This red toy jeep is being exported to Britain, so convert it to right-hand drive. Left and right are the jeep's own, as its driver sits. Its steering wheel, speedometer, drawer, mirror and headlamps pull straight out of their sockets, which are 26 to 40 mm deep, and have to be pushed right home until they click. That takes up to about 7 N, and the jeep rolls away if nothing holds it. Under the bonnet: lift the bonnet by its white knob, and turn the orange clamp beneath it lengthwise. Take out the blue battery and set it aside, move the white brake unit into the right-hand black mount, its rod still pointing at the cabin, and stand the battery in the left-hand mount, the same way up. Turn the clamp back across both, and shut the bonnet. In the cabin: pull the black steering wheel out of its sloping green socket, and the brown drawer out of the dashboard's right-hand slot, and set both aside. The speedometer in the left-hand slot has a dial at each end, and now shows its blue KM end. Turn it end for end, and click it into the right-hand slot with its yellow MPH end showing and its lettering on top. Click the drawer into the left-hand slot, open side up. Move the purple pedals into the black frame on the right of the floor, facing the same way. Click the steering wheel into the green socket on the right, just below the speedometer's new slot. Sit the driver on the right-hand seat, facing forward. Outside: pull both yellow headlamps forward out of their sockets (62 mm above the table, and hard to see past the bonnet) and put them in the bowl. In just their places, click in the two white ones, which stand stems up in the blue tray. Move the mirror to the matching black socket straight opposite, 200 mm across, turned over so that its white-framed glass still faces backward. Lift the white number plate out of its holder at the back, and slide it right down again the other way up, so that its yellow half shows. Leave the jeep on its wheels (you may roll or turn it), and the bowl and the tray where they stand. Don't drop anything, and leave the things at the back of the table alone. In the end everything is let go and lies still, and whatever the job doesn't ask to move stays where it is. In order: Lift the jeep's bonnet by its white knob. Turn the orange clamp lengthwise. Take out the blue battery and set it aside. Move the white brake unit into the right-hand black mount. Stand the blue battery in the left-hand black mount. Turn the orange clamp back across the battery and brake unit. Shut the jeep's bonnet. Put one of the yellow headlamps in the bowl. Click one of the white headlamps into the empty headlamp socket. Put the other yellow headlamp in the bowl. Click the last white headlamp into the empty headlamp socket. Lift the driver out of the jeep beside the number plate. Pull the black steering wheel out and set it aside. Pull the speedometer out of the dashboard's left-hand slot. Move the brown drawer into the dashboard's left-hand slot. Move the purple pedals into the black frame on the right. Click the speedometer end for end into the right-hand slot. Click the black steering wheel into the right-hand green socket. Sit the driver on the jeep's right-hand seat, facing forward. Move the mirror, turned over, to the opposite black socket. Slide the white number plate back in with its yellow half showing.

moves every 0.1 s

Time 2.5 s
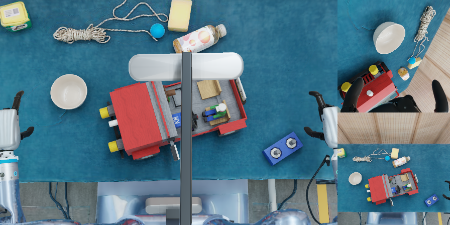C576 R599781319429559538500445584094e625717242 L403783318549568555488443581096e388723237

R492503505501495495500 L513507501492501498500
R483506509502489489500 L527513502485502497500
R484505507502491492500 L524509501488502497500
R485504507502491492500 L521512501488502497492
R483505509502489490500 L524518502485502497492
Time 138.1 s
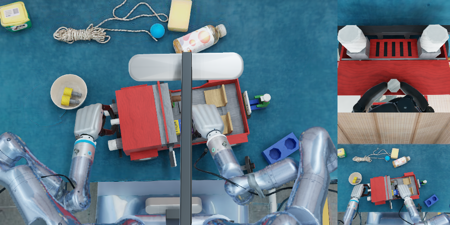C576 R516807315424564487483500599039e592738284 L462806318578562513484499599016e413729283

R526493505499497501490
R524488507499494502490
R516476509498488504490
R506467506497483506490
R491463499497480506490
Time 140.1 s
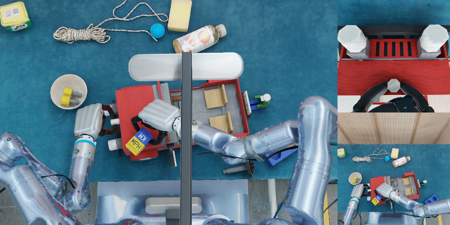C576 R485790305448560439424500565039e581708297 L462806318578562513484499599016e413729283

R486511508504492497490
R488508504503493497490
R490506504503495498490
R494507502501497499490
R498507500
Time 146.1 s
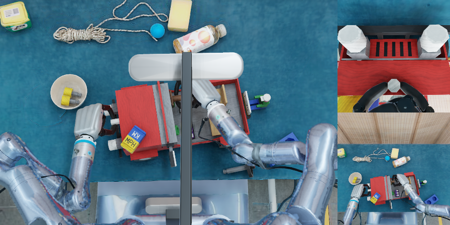C576 R508808337407534484483500599016e593735285 L462806318578562513484499599016e413729283

R513501505501502498490
R512501504500501499490
R513500502500500500490
R521500503
R526500503
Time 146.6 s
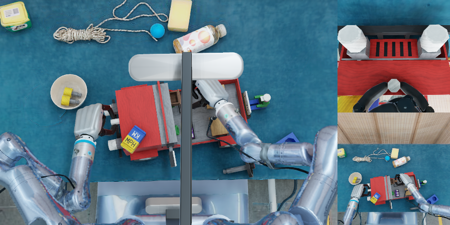C576 R515808338407533485484500599016e598734283 L462806318578562513484499599016e413729283

R525492493
R521483483
R514487473501502499490
R511495471501503498490
R506500471500503499490
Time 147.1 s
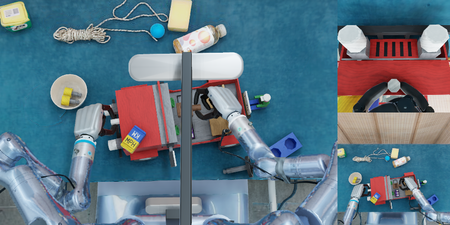C576 R523804327407536487486499599016e605730278 L462806318578562513484499599016e413729283

R505499481
R501503485
R499506488500499501490
R498507488499498501490
R499505491
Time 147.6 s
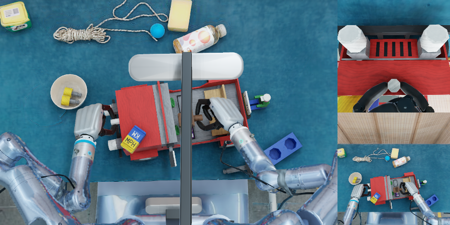C576 R523806320407535487486499599016e607733274 L462806317578562513484499599016e413729283

R498504492500498501490
R498504493
R499505493
R498504493499499500490
R499503495
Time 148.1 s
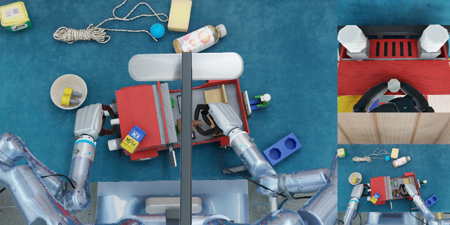C576 R523808317407534485484500599016e608735273 L462806317578562513484499599016e413729283

R499502497
R499501498
hold
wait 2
R498500499
R496500499
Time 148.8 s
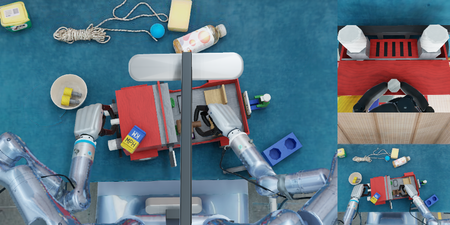C576 R522808316407535485484500599016e607736273 L462806317578562513484499599016e413729283

R494500499
R493500499
R493499499
R493499500
R493499500
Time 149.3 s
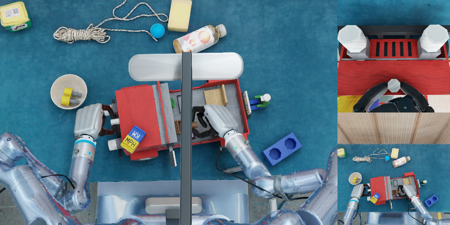C576 R519808316407535485484500599016e606737273 L462806317578562513484499599016e413729283

R492499499
R493499499
R493499499
R492499499
R492499499
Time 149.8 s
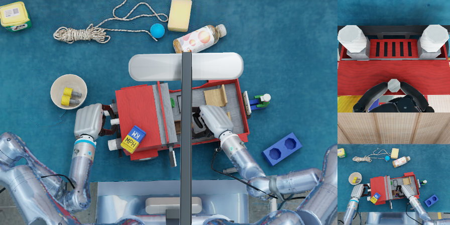C576 R516808315407535485484500599016e604739274 L462806317578562513484499599016e413729283

R492499499
R492499499
R492499499
R492499499
R492499499
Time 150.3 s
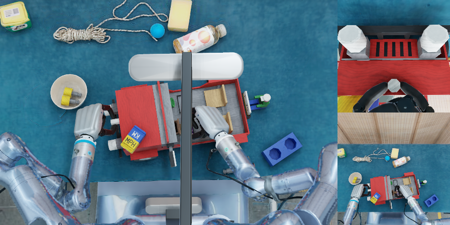C576 R513808315407535485484500599016e601741275 L462806317578562513484500599016e413729283

R492499499
R492499499
R491499498
R492499499
R492499499
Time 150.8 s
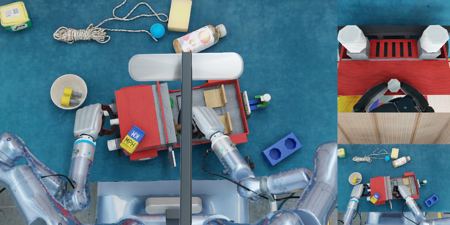C576 R510808314407535485484500599016e599743276 L461806317577562513483500599016e413729283

R491499499
R490497497499498503490 L502500500
R490497496499497503490 L504500499
R488496494500496502490 L505500499
R487496494500496501490 L505500499
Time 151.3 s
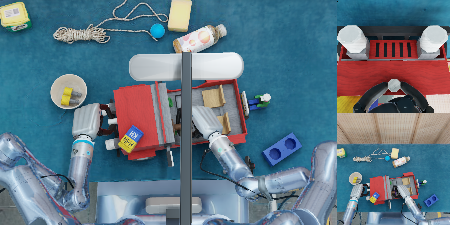C576 R509808314407534485484500599016e598743276 L460806318577563514483499598016e412729283

R485495492500497501490 L506500499
R483495491500498502490 L507500498
R483494490499498503490 L508500498
R500500500500500500490 L509500498499502498490
R500500500 L510500497499502497490
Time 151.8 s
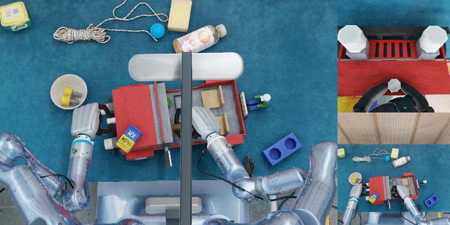C576 R508808314408536486485499599016e597745276 L459806318576563515482498598016e412729283

R498499499 L510500497499502497490
R497499499 L509500497
R497499499 L509500497
R501499499 L509500497
R505499500 L509500497
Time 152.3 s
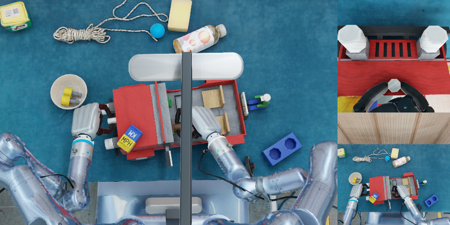C576 R508808314408536486485499599016e597744276 L459806318576563515482499598016e412729283

R504499500500500500520 L508500497
R501499500500500500520 L506500498
R500499500500500501514 L504500498
R499500500500500501505 L502500498
hold
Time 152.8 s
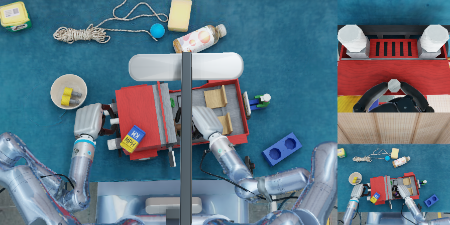C576 R509808314407535486484499599026e598743276 L462806318578561513484499599016e412729283

hold
hold
R507485500500500499500
R514469501500500497500
R515483504501501497520
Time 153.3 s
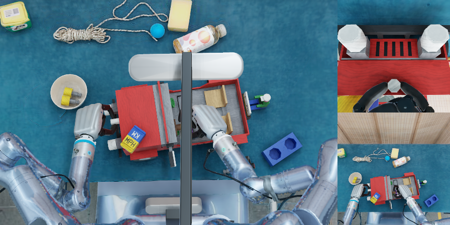C576 R512802314408537486484499599030e601739277 L462806318578561513484500599016e412729283

R511507503500501497520
R507519500499500497529
R503517500500499499522
R501511500500500500513
R500509499500500499516
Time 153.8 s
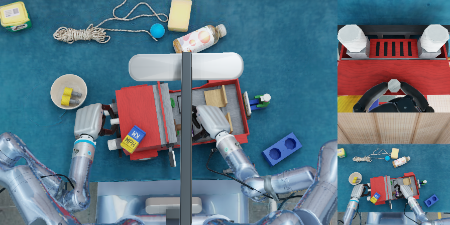C576 R515808315410540486484500599062e601740276 L462806318578561513484500599016e412729283

R500509500500500499515
R502509500500500499509
R501507499
R500507499
R500508500
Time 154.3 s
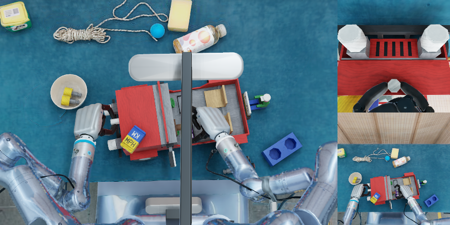C576 R515812315410541486484500599070e600742276 L462806318578561513484500599016e412729283

R500508500
R500505500
hold
hold
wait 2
R502508499500501499500
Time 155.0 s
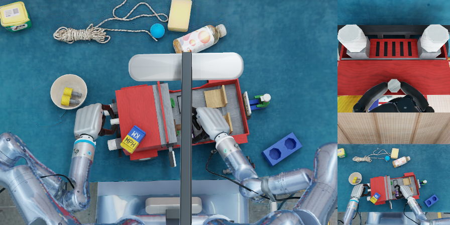C576 R516814315410542486485500599070e600743275 L462806318578561513484500599016e412729283

R503516498
R502517498
R499514499
R498508499500500500460
R499503499500500500460
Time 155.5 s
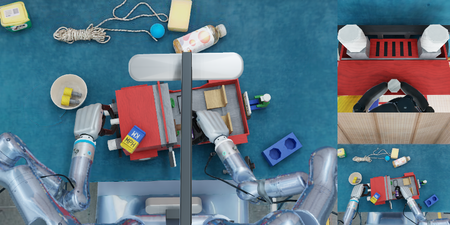C576 R516821314410542487485500599057e598747273 L462806318578561513484500599016e412729283

R500500500501500500460
R500500500500500500460
R500500500500500500460
R501500500500500500460
R500492504
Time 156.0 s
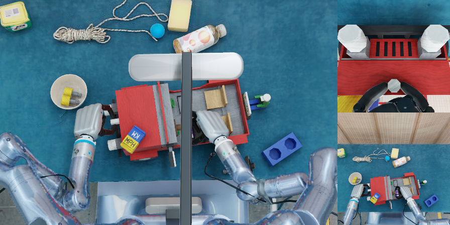C576 R516820314410542487485500599049e598747274 L462806317578561513484500599016e412729283

R500485508
R498486521
R497492530
R497496532500499500490
R497498527
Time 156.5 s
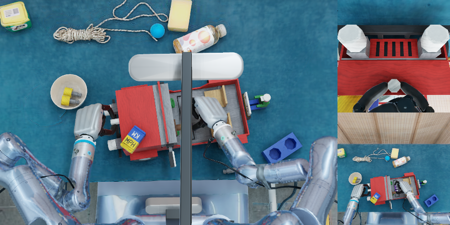C576 R514816325410542486485500599049e597742279 L462806317578561513484500599016e412729283

R497499522
R497499516
R498500513
R499501512
R498501510
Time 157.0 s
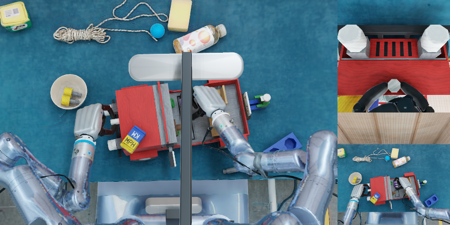C576 R514817333411542486484500599049e594740282 L462806317578561513484500599016e412729283

R497501508
R497500507500499500490
R498500508
R498500508
R500500506
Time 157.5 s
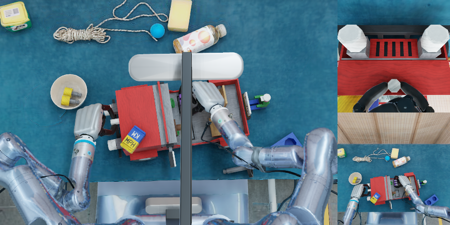C576 R513817336411543485484500599049e592740283 L462806317578561513484500599016e412729283

R499500502
hold
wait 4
R498503501500501500490 L500500500500500500520
R497506501500502500490 L500500500500500500520
R498508500 L500500500500500500514
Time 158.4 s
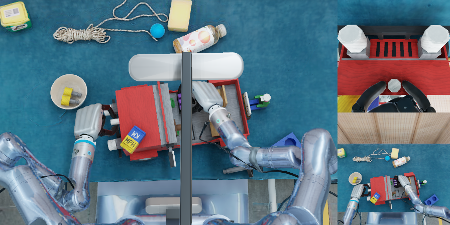C576 R512819337410542486485500599049e591741283 L462806317578561513484500599024e412728283

R500508500 L500500501500500500505
R501505500500500499520 L500487501501503501500
R501503499500500499520 L500473502501507501500
R502503499500501499517 L501474503503514501500
R502502499500500500506 L500484503504518502500
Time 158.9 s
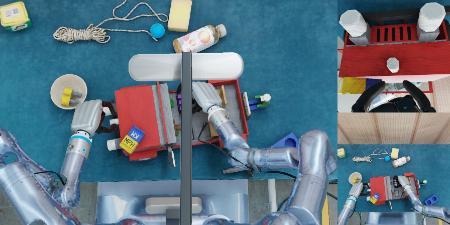C576 R511820337410543487485500599057e591742283 L462799318579562504497498600025e410718284

R503487499500502501500 L500490501504520503500
R505472500500503502500 L501489501504521503500
R506471504501509506500 L502490500504521503500
R506480505501513509500 L502491500505520504500
R505486501501514511500 L503492499505520504506
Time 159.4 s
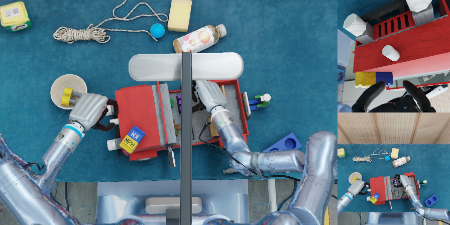C576 R513811337407536496496498600057e594741282 L463794317574565483528493596025e409705284

R504485501501514511500 L504491499505520503506
R504484502502514511496 L505492498505521503509
R503484502502514512500 L505493498506521504507
R504485501502514513500 L506494497506520504509
R504485501502513513500 L506494497506520503507
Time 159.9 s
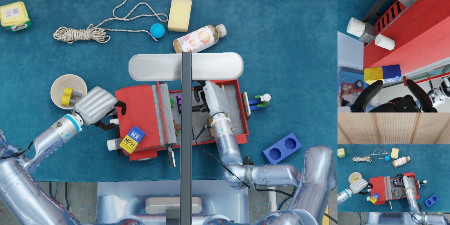C576 R515802338403513523523498597057e593751274 L467791316560571463563487577034e412698285

R505485501502512512500 L507494496506520503509
R505484501503512513500 L507494496506520503507
R503491500502508508500 L507495496506520503509
R501498500501503502500 L507496496506520503507
L509497494506520503509
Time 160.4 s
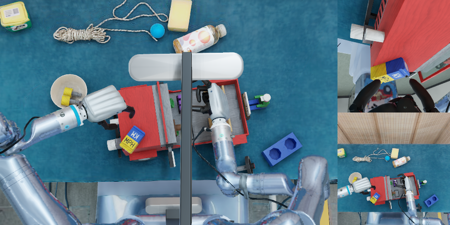C576 R516798338406500535535500594057e591756269 L470788314541578453585485550042e417696288

Re499496506 L509498494506521503507
Re499496506 L509498494506521503509
L508499494506520502508e509502505
L508499493506520502509e509503505
L509500494506520502507
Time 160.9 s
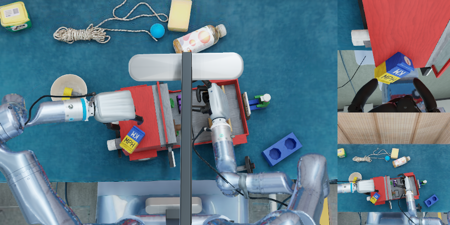C576 R516798338406500535535499594057e590755270 L474788311520584450598486516051e422697291

L510500495506520502509
L509501495506520502507
L507501495506520502506
L507502495506520502505
Re499496506 L506503495506520503500
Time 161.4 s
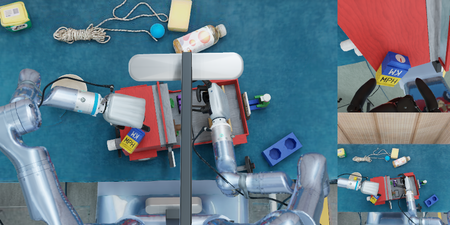C576 R516798338406499535535499594057e590755271 L478789309500590456598490481056e430700295

Re499495507 L506503495506520503500
L504504496506520502500
L504505496505520502500
L503506496505520503500
L503506497506520503500
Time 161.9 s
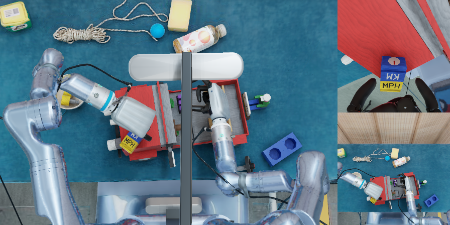C576 R516798338406500535535499594057e590754272 L480791308483594469585498448056e438705298

L501504498504512502500
L500501499501505500500
hold
hold
hold
